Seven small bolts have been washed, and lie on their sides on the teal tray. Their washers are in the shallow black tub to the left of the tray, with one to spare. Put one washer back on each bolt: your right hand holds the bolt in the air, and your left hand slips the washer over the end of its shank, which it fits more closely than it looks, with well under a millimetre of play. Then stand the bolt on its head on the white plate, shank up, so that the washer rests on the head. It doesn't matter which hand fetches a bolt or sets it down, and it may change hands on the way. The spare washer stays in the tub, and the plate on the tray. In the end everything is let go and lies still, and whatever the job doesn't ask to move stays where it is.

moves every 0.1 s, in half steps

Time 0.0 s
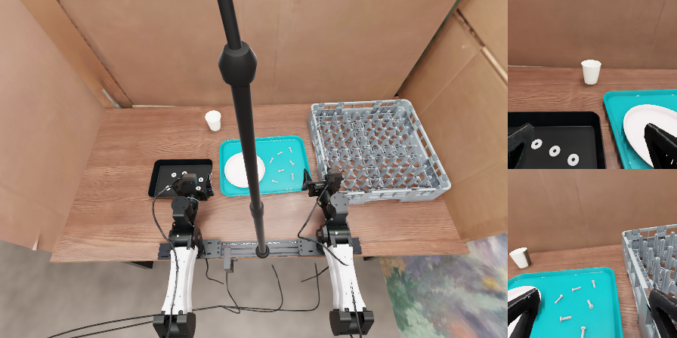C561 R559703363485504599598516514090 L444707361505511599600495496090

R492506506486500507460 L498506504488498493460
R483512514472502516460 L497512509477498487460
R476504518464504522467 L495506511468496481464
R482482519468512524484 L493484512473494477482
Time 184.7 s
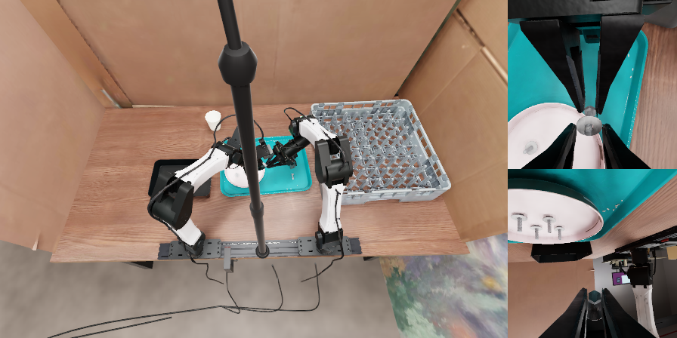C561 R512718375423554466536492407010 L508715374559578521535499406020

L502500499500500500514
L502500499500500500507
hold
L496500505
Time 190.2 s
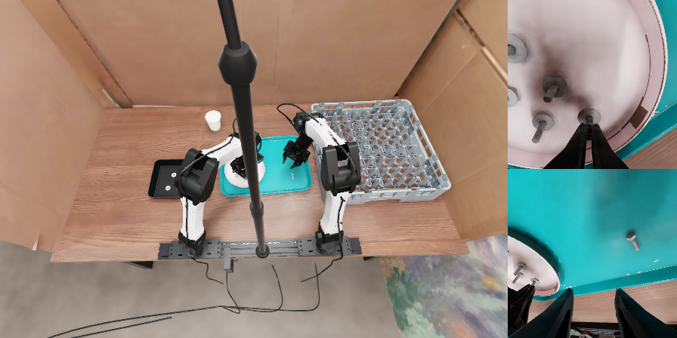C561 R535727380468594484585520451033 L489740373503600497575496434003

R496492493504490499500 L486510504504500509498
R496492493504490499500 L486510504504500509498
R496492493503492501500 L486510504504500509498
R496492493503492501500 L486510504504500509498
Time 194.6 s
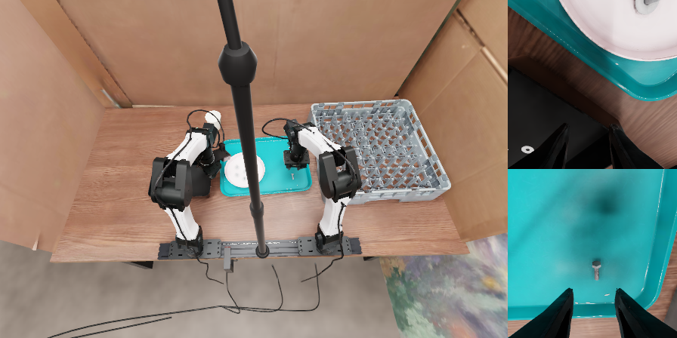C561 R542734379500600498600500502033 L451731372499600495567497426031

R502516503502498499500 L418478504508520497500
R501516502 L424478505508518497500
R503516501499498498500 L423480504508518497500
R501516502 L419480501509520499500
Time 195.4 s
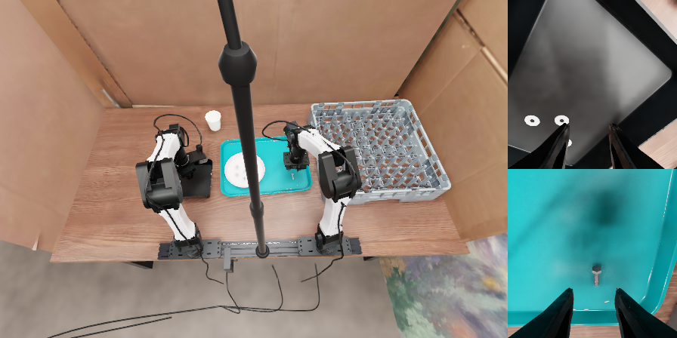C561 R542736379500600499600500505033 L427731371500600495559496420031

R503524501 L421492508507518500500
R502526499496496498500 L419504511507518500500
R503522501 L427506513506516498500
R503524501 L447518511504516499500
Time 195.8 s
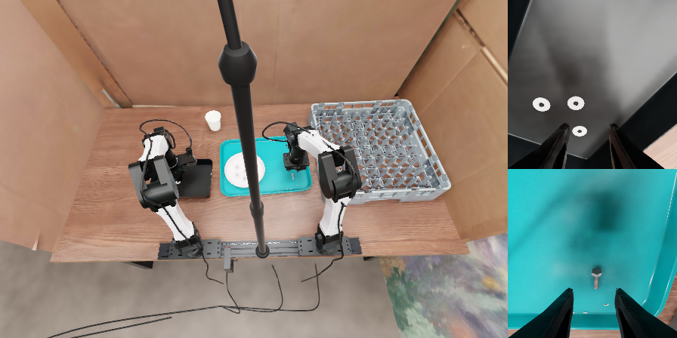C561 R542738379500600500600500507033 L416734371501600495555496417031

R502526499 L464524515507514500500
R502528499 L473528511507510500500
R502528499496498498500 L481528496502506499500
R502528499 L487528492
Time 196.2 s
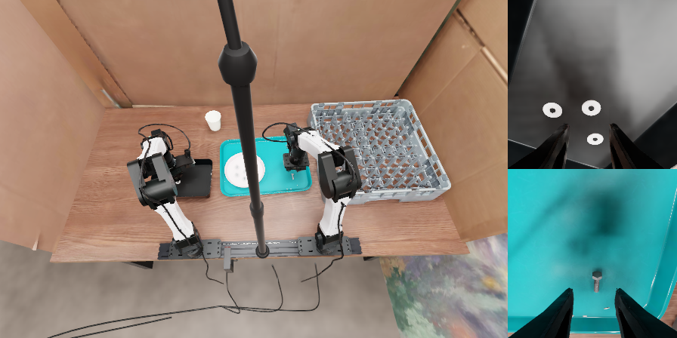C561 R542739379500600501600500507033 L413739373500600499551499414031

R502528496493498497500 L491522494
R503526498493498497500 L491518494
R502526499493498497500 L491516494
R502528499493500497500 L491516494
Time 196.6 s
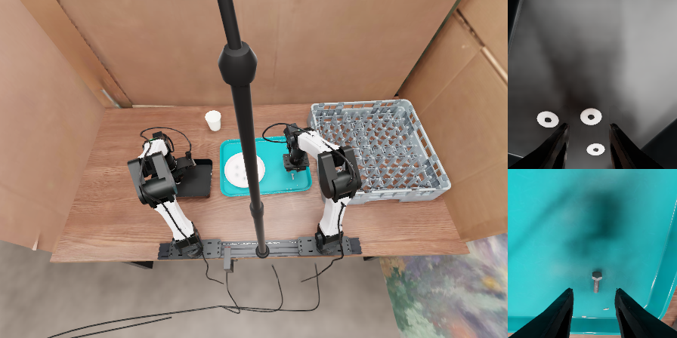C561 R542739379500600501600500509033 L413742373500600499551499414031

R502530499 L491516494
R503528498 L491514494
R503528498 L489508495
R503526498 L489502495
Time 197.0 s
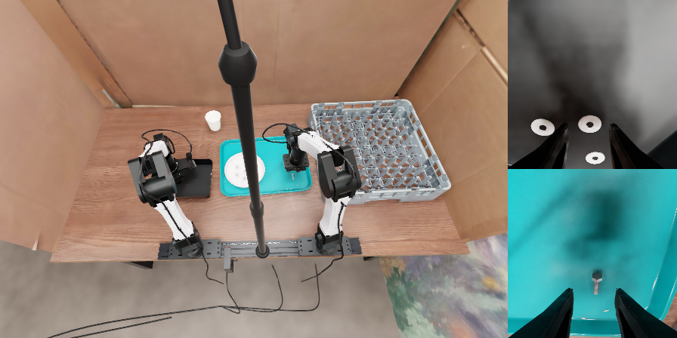C561 R542739379500600501600500509033 L413744373500600498551499414031

R503526498 L491500497
R503526498 L491498497
R503526498 L491498497
R503526498 L491498497
R503526498 L491498497
R502520496 L491498497
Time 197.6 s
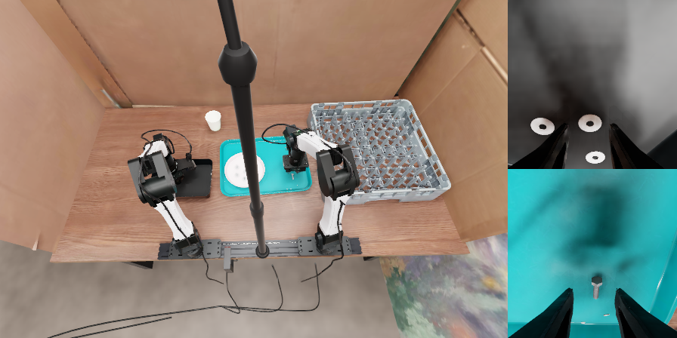C561 R542742378501600498600499509033 L412745372500600498551499414031

R502510499 L493498497
hold
hold
hold
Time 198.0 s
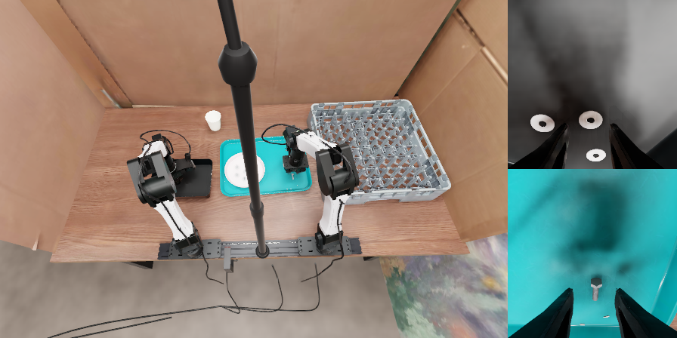C561 R543742378501600498600499509033 L411745372500600498551499414031

R501508502 L500502500
R502514503500504500500 L501506497503500498500
R503518501 L501510497
R503516498500506500500 L502508496
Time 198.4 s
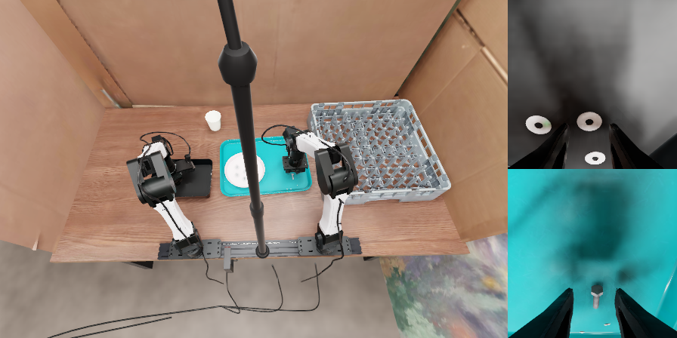C561 R542745379501600498600499509033 L411746372500600499551499414031

R503514498500506500491 L503506501
R504514499500506500491 L504508502
R504510499499506498495 L506506501
R503506498 L506504501
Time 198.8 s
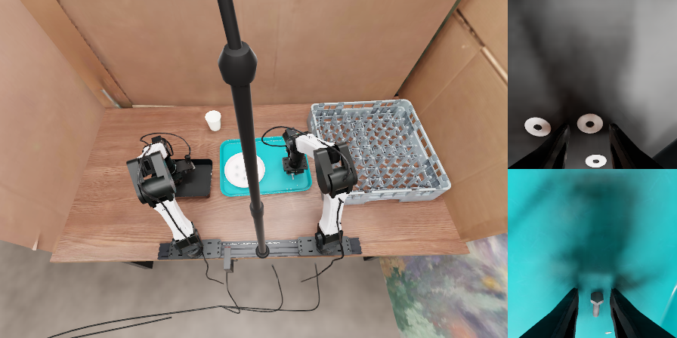C561 R542747379501600499600499508025 L411747372499600499551500414031

R504502499 L506504501
L506504501
L506502501
L506502501
L506502501
L506502501
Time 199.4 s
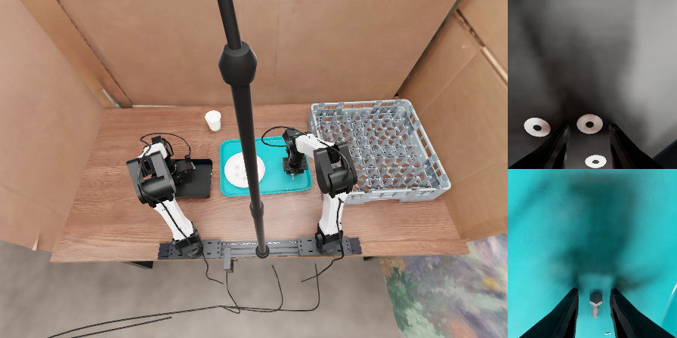C561 R543747379501600499600499507025 L411747372499600499551500414031

L506502501
L506502501
L504502499
hold
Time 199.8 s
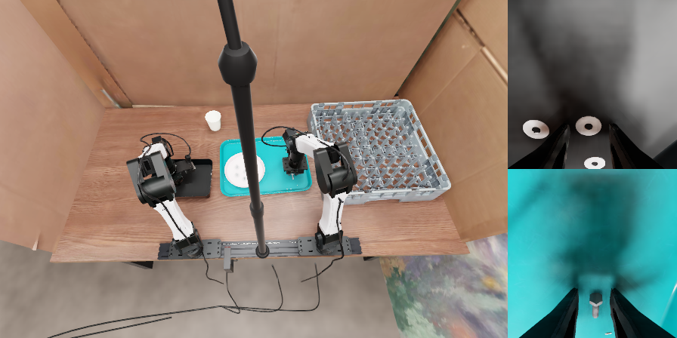C561 R543747379501600499600499506025 L411747372500600500551499414031

hold
hold
hold
R500500500501500502475 L500502500
R500500500501500502475
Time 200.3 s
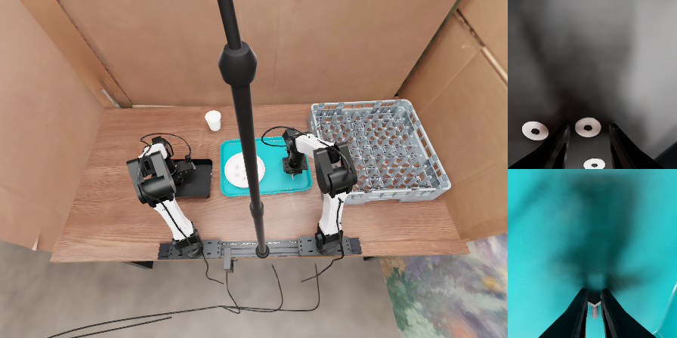C561 R543747379501600499600499506010 L411747372501600500551499414031

R500500500500498500491 L500502500501500502480
R499500498498498501491 L500502500501500502480
R499500498500498500491 L498502501501500502490
R498498501 L498500501501500502491
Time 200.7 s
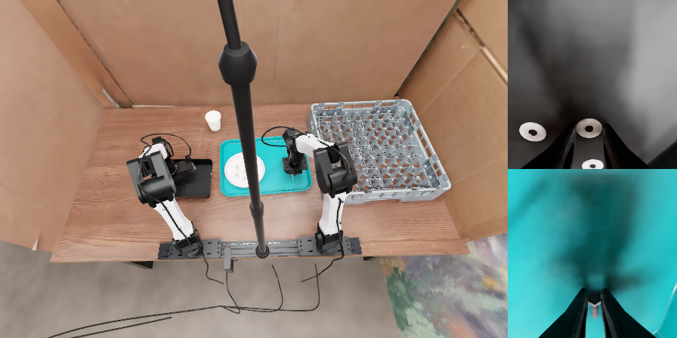C561 R543747379501600498600499506010 L412747371501600500551499414020

L498500501501500502491
L498498501501500502491
R498492501 L498490501
R498484501 L498484501
R499482503 L498482501
R500480507 L498478504
R496478512505500504491 L498476504
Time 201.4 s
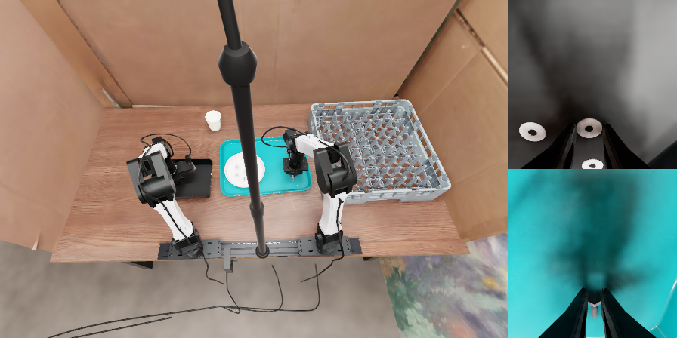C561 R543747377502600496600498506010 L412747371501600499551499414020

R495476513507500503491 L496476505
R488452515504506509491 L497450509
R484428516503514515491 L497424509507500503490
R472424523503524522491 L500398522511500502490
